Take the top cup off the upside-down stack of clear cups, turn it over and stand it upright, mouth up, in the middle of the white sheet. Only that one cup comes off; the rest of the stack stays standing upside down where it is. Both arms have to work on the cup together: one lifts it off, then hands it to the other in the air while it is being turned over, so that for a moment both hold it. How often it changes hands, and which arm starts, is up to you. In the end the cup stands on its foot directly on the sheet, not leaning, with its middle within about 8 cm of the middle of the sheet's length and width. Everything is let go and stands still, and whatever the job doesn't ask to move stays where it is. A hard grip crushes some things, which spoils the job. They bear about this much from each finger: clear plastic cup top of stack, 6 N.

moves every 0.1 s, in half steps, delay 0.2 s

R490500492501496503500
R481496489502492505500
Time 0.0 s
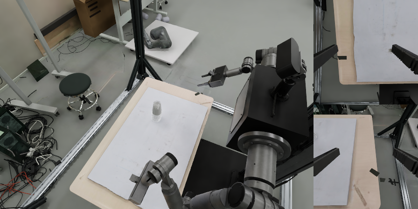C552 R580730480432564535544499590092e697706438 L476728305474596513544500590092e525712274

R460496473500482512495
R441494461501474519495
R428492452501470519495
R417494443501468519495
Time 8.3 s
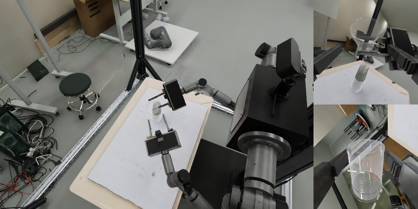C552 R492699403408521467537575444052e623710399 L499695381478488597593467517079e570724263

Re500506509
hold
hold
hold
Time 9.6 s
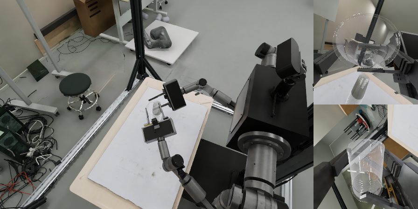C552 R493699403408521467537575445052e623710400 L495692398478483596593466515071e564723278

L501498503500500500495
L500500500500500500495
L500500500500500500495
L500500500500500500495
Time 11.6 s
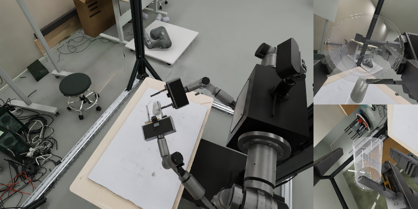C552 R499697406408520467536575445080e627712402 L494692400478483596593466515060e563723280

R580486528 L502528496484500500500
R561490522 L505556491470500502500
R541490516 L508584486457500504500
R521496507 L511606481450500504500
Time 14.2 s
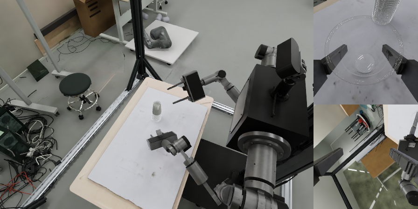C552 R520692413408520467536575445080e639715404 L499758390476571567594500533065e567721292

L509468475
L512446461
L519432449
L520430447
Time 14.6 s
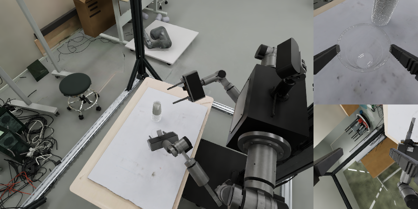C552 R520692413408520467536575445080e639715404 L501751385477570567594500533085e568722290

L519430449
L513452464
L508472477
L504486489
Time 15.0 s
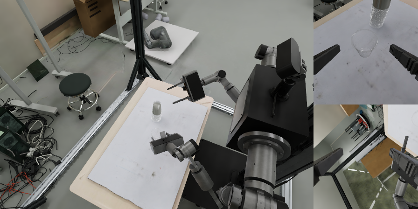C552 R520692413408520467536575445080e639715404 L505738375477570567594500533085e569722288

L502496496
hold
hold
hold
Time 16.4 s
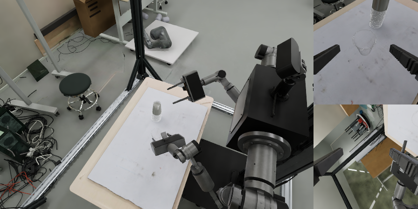C552 R520692413408520467536575445080e639715404 L505736374477571567594500533085e569722288

done
